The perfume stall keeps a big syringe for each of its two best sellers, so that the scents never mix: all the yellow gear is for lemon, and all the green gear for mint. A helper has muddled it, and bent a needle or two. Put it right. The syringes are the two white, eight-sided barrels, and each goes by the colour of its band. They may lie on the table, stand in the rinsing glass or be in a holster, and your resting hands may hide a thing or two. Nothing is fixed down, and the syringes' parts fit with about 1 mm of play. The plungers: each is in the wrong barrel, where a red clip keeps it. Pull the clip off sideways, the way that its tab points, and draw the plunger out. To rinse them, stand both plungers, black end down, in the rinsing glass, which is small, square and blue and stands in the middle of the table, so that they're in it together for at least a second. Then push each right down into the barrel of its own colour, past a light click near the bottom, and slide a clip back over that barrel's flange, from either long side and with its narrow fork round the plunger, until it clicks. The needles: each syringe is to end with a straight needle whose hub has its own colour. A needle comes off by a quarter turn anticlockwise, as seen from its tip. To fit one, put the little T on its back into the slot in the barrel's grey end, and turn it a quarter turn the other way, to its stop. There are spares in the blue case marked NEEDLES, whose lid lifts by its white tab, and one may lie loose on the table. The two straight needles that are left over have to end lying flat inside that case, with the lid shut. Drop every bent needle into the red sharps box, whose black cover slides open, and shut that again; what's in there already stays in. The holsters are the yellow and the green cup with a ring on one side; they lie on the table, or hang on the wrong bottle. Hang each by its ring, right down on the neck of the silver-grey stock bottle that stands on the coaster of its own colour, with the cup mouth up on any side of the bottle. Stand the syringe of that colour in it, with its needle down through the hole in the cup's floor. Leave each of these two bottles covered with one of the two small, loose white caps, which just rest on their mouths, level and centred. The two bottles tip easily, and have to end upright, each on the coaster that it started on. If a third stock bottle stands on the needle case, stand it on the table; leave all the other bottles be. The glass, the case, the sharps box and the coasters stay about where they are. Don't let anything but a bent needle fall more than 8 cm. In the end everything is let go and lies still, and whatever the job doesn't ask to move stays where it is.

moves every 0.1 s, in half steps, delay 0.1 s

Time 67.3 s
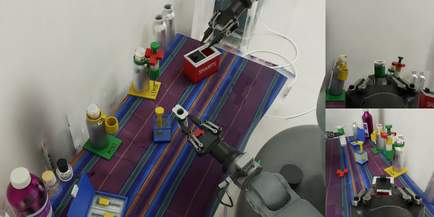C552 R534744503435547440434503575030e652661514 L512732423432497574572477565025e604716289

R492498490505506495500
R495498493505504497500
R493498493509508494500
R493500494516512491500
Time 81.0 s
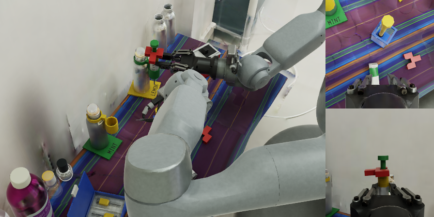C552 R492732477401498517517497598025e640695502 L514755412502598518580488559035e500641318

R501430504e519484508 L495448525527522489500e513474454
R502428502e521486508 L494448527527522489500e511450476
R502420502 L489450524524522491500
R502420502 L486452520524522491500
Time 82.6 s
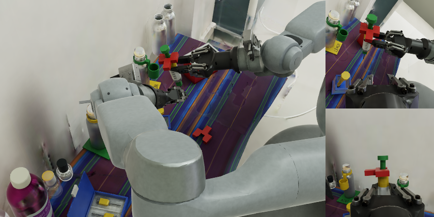C552 R506722457407532518518498598025e644692503 L514721430548565559585448489031e503627311

R545534458495498483490e514524482 L494498501e499482514
R536524464495500487490 Le501476516
R528516475496500489490 L496502497
R523514476498500491490
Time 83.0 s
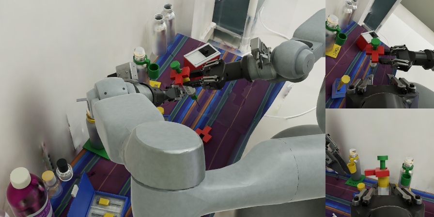C552 R515729450411543516517498599025e646695501 L513720431549564559584448487031e503625313

R520514482497500493490
R518514481497500493490
R515510487 Le500486512
R511508486499500496490 Le501484515
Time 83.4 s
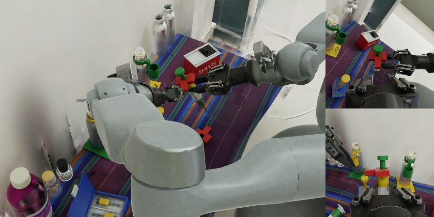C552 R518732447414548516517498598025e646697500 L513720431549564559584448487031e503625314

R508506489
R508504491499498496490
R510506492
R507504495498500498490
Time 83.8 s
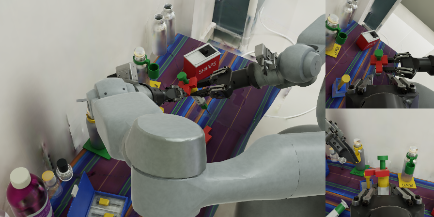C552 R520733445415551515517499599025e646698499 L513720431549564559584448487031e503623315

R507504497
R505502497 Le500490508
Le500490508
hold
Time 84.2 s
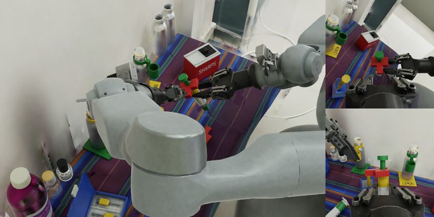C552 R521734444416551515517499599025e646698499 L513720431549564559584448487031e503622316

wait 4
L503504505
L509508508502500500500
L515516515
L522522521502498500500
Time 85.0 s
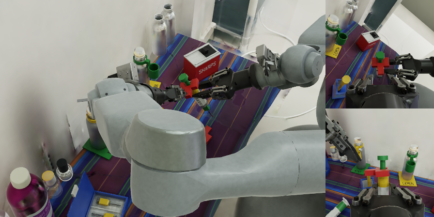C552 R521734444415551515517499599025e646698499 L514721432548564560585449487031e503622317

L526524524
L526524522
L521518518
L516514513
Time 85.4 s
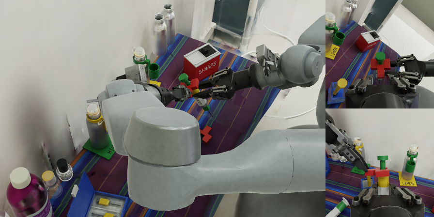C552 R521734444415551515517499599025e646698499 L517726436547564561585449488031e502624320

L507508507502500500468
L504502503502500500468
L502500500500500500479
L500502500500500500483
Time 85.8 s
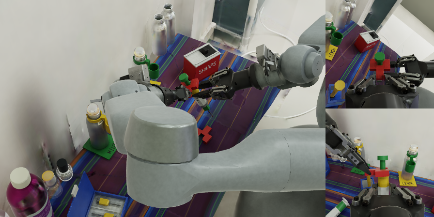C552 R521734444415551515517499599025e646698499 L519727438547563561585449487017e501625321

L500502500500500500483
L500500500500500500483
L501502494
L500502490
L497502475
L495504462
R501500504 L498512449499502504490
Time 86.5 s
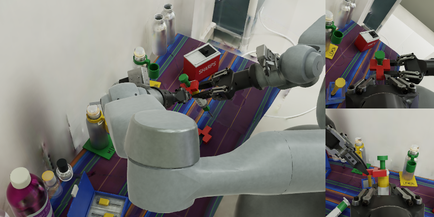C552 R521734444415551514516499599025e646698499 L518727435548563561585449487017e502626318

L503520445501502506490e511514445
L520536451502504513490e511522447
L531550459502506519490
L537540471503506515490
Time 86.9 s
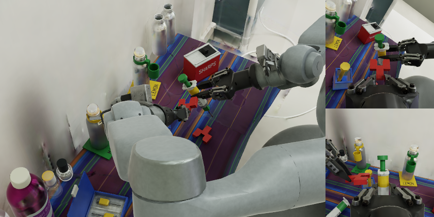C552 R521734444415551515517499599025e646698499 L518732425543567561589456485017e503628309

L537546471501506515490
L537554471502506519490
L543560468502508521490e505530475
L543558468502508521490e505534475
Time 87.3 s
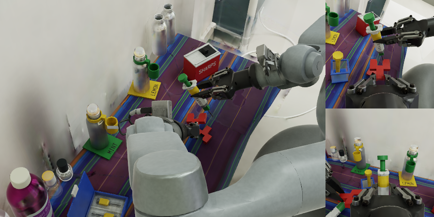C552 R521734444415551515517499599025e646698499 L524743419536571560593470480017e504630305

L544556472504508519490
L544556472504508519490
L543560470502506519490
L540556473502506519490
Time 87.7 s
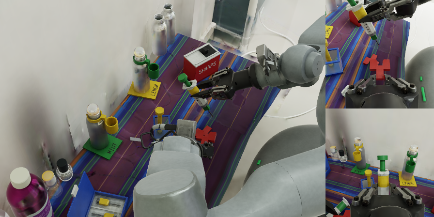C552 R521734444415551515517499599025e646698499 L531755414527575561596486475017e505636302

L538552475503506517490e502538490
L528532483502504509490e502530488
L518528489501502504490
L509528496501502506490
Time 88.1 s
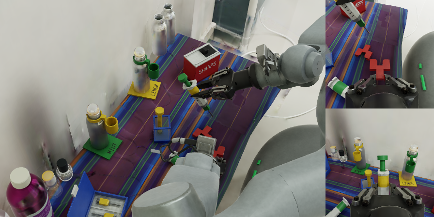C552 R521734444415551515517499599025e646698499 L536764409522576561596496472017e505642301

L510530492
L507524493501500504490
L503522495
L507516495500502502490
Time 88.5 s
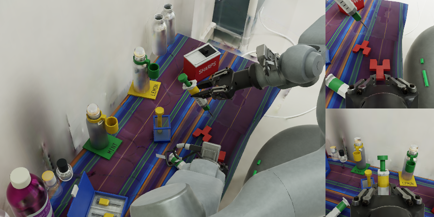C552 R521734444415551515517499599025e646698499 L538769408519576561596499471017e504645303

L502512498
L500510500e501514496
L500512500e503516496
L498512500
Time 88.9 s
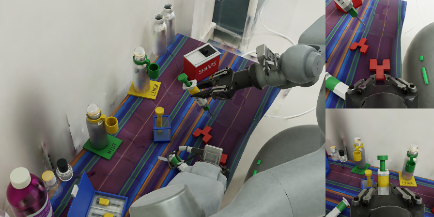C552 R521734444415551515517499599025e646698499 L538771408519577561596499470017e504647303

L498512500
L500506502
L499502504
hold
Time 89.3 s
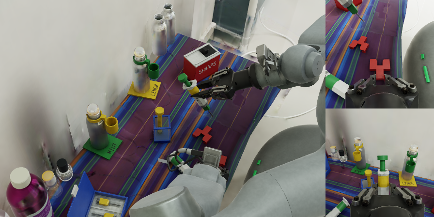C552 R521734444415551515517499599025e647697499 L538773408519577561596499471017e504648304

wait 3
R496500509503502505490 L498502500500500502514
R494502519504504509490 L498502500500500500512
R490508537509504518490 L499494494500500500511
R487508553513504525490 L498488489
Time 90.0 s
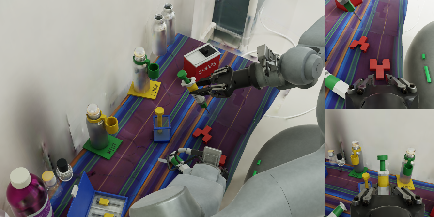C552 R520732447412545517519498598025e648697499 L538773408519577561596500471027e504648303

R494512562517500526490 L493470482
R496510562519496526490 L488456477498502500500
R501510553518496520490 L476442495495508503500
R506510540515494515490e528482504 L469438514495512505500
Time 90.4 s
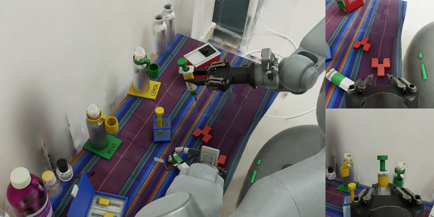C552 R517731458405524521519492598025e654692501 L535767405519578560595500469029e506643299

R506506522510494510490e522490500 L473450521497508505500e506478493
R503506517505500503490 L474458525495508505500e499484504
R499502506 L472454535493512505500
L458446547494514507500
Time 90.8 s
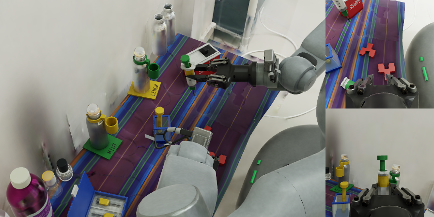C552 R518732462403517519517487598025e657690502 L530758408521581555593501463029e506637299

L470468529497508504500
L470470527495508503500
L469462532491512504500
L456446548494514509500e490474539
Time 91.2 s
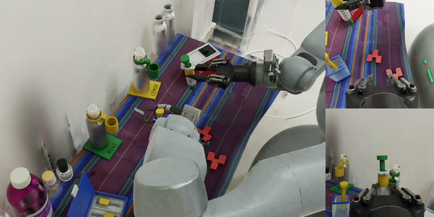C552 R518732462403517520518487598025e657690502 L525750415523584549589501455029e504632305

L472468527497506505500e496492518
L472468527497506505508
L473460533493512505508
L459446549493514507506
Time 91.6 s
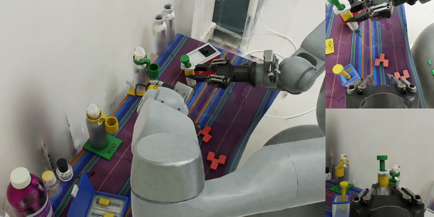C552 R518732462403517520518487598025e657690502 L519743421524587544586503449033e503628312

L472468529495506505500
L473468531495506505500
L476460536493512505500
L467444552494514507500
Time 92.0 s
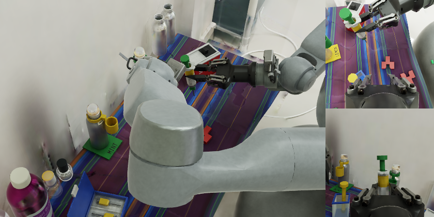C552 R518732462403517520518487598025e657690502 L514736428524589538582502442037e502622321

L475466532497506505500
L477466532495508505500
L480460537491512506500
L471444553492514509500
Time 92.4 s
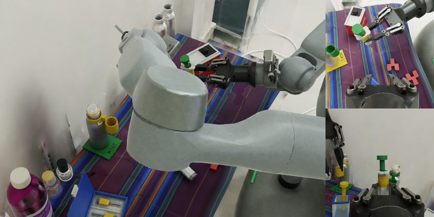C552 R518732462403517520518487598025e657690502 L510728435524592532577502436037e502617331

L479466532497506505500e503488533
L483466533497506505500e505490534
L490460539493512505500
L488446559493516507500
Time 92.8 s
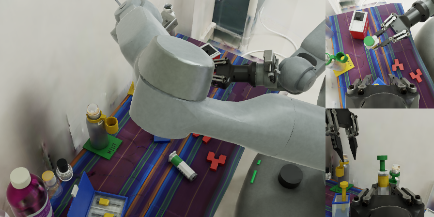C552 R518732462403517520518487598025e657690502 L507720442523594526572502430037e504613341

L499450555492514509500
L510460549492512509500
L518468540493512507500e513498547
L509478528495508505500e504508529
